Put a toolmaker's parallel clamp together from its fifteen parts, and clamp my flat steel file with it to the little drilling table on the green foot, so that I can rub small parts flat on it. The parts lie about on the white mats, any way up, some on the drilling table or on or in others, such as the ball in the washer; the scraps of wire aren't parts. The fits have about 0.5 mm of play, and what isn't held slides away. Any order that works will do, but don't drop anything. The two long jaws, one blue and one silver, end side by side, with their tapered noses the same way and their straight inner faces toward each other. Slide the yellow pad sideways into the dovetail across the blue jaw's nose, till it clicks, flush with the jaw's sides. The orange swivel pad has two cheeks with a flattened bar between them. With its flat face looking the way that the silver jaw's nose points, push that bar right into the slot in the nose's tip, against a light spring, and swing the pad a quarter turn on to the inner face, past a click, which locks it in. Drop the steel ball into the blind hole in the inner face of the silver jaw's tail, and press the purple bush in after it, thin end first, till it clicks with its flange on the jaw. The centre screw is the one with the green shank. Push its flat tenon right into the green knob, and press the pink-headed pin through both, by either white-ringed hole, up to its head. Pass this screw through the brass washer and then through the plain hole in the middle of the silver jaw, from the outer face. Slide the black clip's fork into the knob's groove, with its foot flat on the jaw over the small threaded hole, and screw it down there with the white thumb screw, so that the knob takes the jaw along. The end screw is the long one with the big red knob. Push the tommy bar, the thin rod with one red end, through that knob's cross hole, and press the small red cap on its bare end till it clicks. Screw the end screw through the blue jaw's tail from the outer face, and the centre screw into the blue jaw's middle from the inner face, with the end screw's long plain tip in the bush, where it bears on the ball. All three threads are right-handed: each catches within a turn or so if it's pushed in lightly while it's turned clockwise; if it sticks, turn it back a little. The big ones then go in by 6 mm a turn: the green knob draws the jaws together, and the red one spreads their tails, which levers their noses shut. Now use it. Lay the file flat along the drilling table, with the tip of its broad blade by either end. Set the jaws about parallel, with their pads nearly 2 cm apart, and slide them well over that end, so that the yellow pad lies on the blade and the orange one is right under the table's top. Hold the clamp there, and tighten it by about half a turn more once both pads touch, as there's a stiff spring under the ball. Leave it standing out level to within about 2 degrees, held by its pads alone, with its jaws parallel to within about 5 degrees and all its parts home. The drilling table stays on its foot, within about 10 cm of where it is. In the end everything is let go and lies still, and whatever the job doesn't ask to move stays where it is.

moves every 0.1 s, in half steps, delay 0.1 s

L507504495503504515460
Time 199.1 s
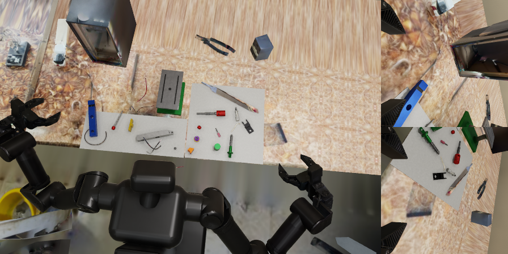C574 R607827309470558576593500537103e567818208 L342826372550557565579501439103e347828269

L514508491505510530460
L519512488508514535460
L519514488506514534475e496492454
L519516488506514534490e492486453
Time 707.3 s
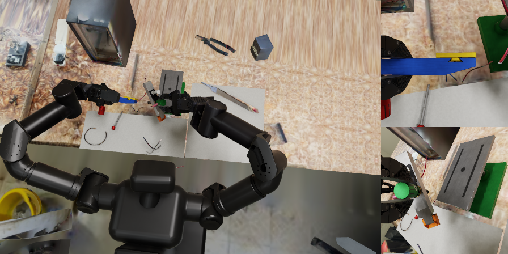C574 R467802365437572529502539408029e563731286 L406835384524594524474530408026e346749299

L512492511516514493490
L521488517524522493490
L527490515527524490490
L527488515529524490490
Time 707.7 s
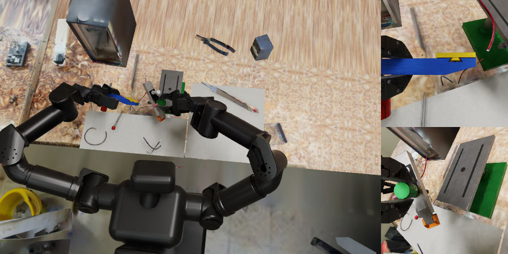C574 R467802365437572529502539408029e563731286 L411835386533589532463544418026e342755296

L526488512530524493490
L526488512530524493490
L526490510530524493490
L524490510532522495490e483550486
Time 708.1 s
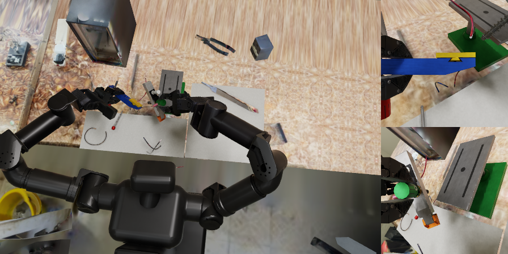C574 R467802365437572529502539408029e563731286 L416834388544579543451561438026e338763293

L527490508532522495490e485548486
L531488507532522495490
L525492506531522497490
L526494502531522497490
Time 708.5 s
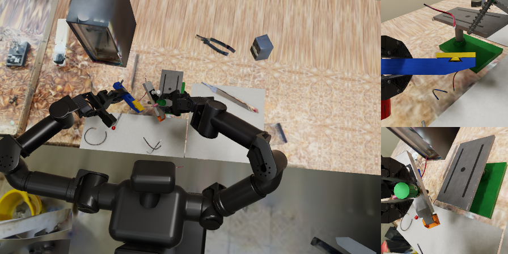C574 R467802365437572529502539408029e563731286 L422833389553567551443573462026e336770291

L526494504531520499490
L528494502531520499490
L529496500533520501490
L527498498532520503490
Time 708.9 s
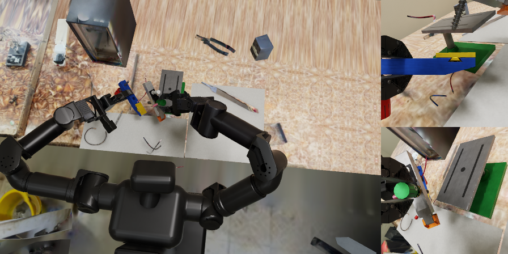C574 R467802365437572529502539408029e563731286 L428832389562555556439579490026e335774290

L525496498530518503490
L523496499528516504490
L516496500520510503490
R495504503 L516496500518510502490
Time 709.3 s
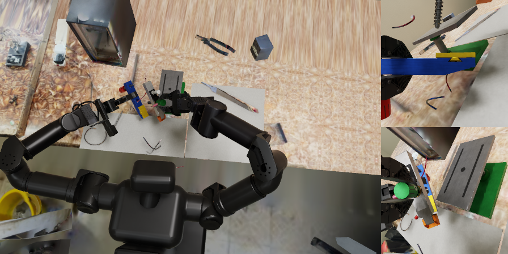C574 R467802365437572529502539408029e563731286 L433833388568546557437576513026e335775291

R490510506 L516492500520510503490
R488512508 L516494500518510504490
R488512506 L515492499516508502490
R489510504 L507492504510504500490e500502502
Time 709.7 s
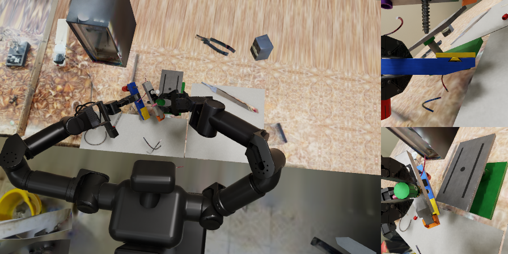C574 R466804366437572529502539408029e562731288 L436833387571541557436572527026e335774292

R489508504 L503492505
R489506504 L501490506
R491506504 L498490508
R491506502 L498488508
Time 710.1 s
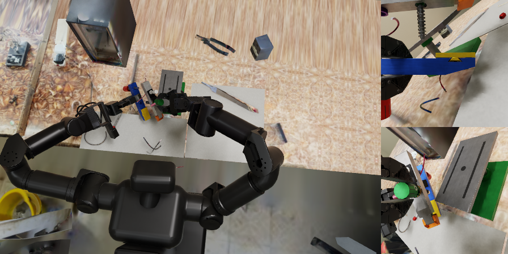C574 R464806367437572529502539408029e561731289 L437833386572540557437572529026e336774292

R491506502 L498488508
R493504503 L498488508
R493504503 L498488508
R493504505 L498490508
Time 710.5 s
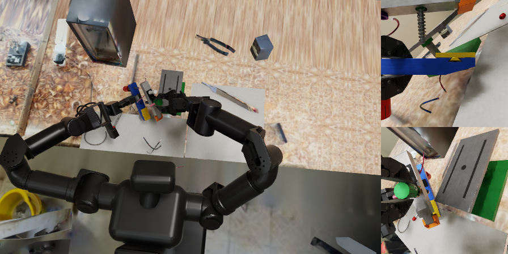C574 R463807367437572529502539408029e560731291 L437833386572540557437572529026e335775292

R491506502 L498490508
R491506502 L498490508
R491506502 L498490508
R491504504 L498490508
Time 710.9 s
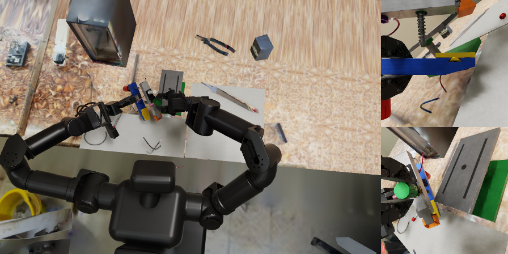C574 R462808368437572529502539408029e559731292 L437833386572540557437572529026e335775292

R493504505 L498490508
R493504503 L499492506
R494504501 L499494504
R496502501
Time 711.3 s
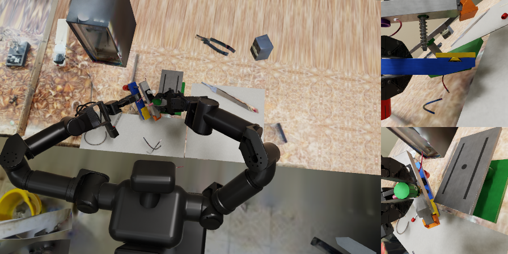C574 R461809368437572529502539408029e558732293 L437832387572539558437572529026e335775292

hold
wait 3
R489494493504500501490 L493496494
R480490487503502503490 L484492488
R478490481 L482488488
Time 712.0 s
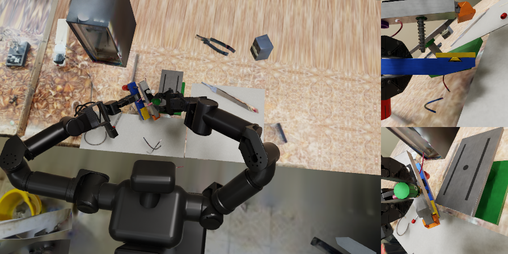C574 R460808368437571531501540408029e558732293 L435833386571540557436571530026e335778290

R481492483502502500490 L487478495
R483492484 L490474498503498495490
R483492484500500502490 L487486493
R487492487 L488498489
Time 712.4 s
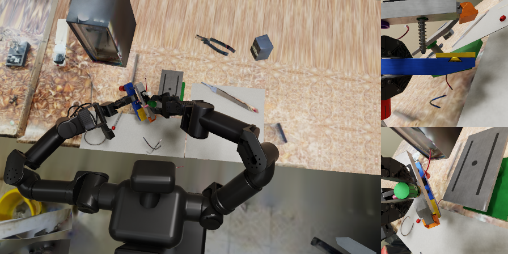C574 R456807365436570532499541409029e557730292 L432829384571539558437571530026e334796282

R488494489502502500490 L490498490
R488496489 L490500490
R488496489 L492500490
R492496490502500502490 L492500490
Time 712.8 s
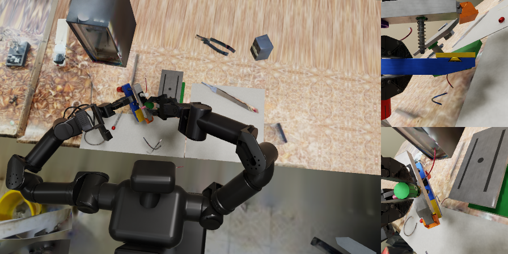C574 R453806363436570533498541409029e556729292 L430828383571539558437571530026e334800279

R492494492 L494500490
R492494492 L494500492
R493494494 L497502493
R495498493 L497502493
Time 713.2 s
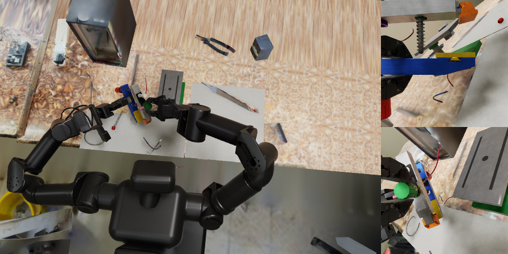C574 R451805362435568533497541409029e555729291 L429827382571539558437571530026e335802277

R495498493 L496502491
R495498493500502500490 L496500491
R493498494 L498500491
R493498494 L498502491
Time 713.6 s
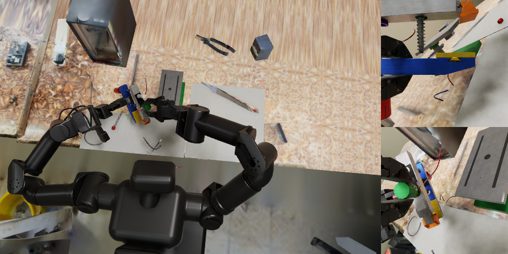C574 R450804361435568534496541409029e555728291 L427827381571539558437571530026e335804276

R494496492 L498502491
R495496495502500500490 L498502491
R495496493 L496500491
R494498492 L496500491
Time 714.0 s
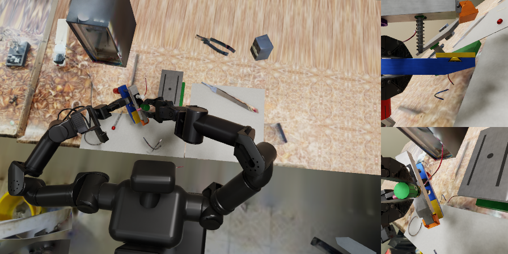C574 R449804360435568534496542409029e554727291 L426826380571539558437571530026e335805275

R493496494500502500490 L497500493
R497498497 L499502494
L501504494
L503506495
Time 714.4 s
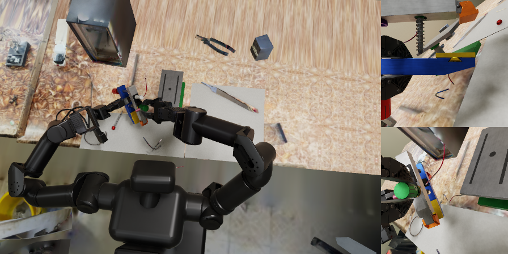C574 R448803359435568535495542409029e553727291 L426826379571539558437571530026e335805274

L503504495
L503504495
L503504497
L503504497
L503504497
L503504495
L503504495
L503504497
L503502497
L503502497
L503502497
L503504497
L503502497
L503502497
L502502498
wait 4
R500502502500498502490
R501504504497496503490
R503508507495496503490
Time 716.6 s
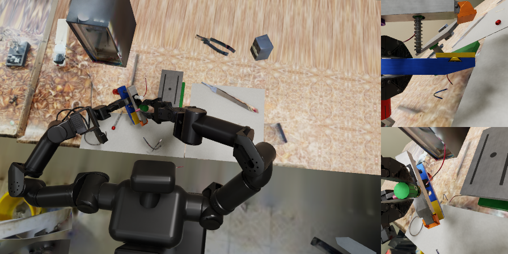C574 R448803359435568534496542409029e554727291 L426826379571539558437571530026e335805274

R504508511495498503490
R500506508
R499508506
R499508504
